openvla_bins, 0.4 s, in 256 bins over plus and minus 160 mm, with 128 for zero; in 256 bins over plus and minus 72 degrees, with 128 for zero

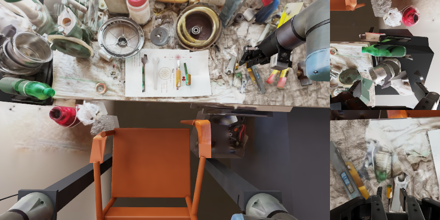R 332 -192 577, -15 11 98, -98 -16 -13, 32. L -600 18 213, -1 -38 92, -100 -2 -2, 87. Camera 625, 0 -8 -100

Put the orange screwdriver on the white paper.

124 130 153 127 128 128 94 128 128 128 128 128 128 255
